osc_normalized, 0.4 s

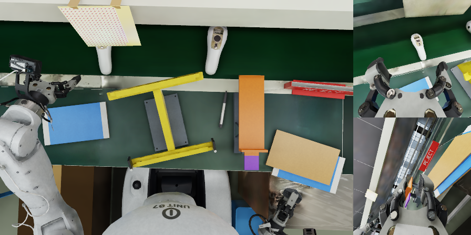R 67 -402 116, 88 -43 20, 0 -42 -91, 30. L 459 350 214, 80 -21 -56, -25 -97 1, 120. Camera 298 -12 962, 3 1 -100, 0 -100 -1

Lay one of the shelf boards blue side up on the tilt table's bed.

[-0.034, -0.075, -0.289, 0.360, -0.002, -0.677, 0.50, 0.000, 0.000, 0.000, 0.000, 0.000, 0.000, -1.00]
